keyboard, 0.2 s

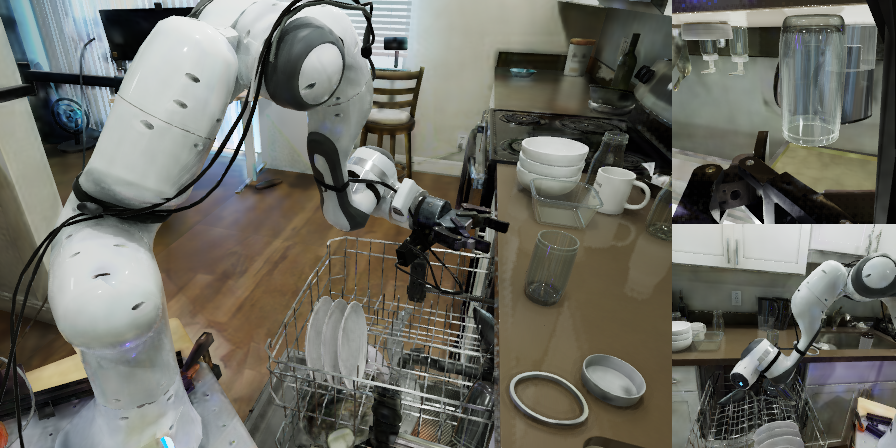R 311 403 687, 78 1 -62, 62 -1 78, 89. Camera 493, 1 48 88, 100 -1 0

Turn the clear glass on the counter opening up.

> x1
